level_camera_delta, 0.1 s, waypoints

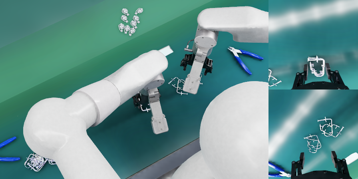R 203 1145 526, 2 100 0, -97 2 26, 62. L 39 1196 425, 0 100 0, -95 0 -31, 42. Camera 1221, 0 93 37, 100 0 0

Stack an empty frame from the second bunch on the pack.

R473521488501521498501 L469469486500500500501
